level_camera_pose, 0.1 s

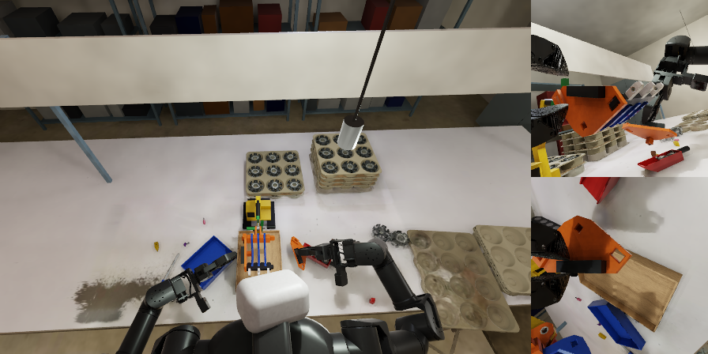R 147 1093 484, -69 66 31, -71 -54 -44, 16. L -128 1011 433, 86 -15 49, -1 95 32, 36. Camera 1258, 0 77 64, 100 0 0
R537773371431566531429446456016 L468753358586485549499595532036

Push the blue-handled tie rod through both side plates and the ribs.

R535760377419548534441432456000 L468753358586484549499595532036
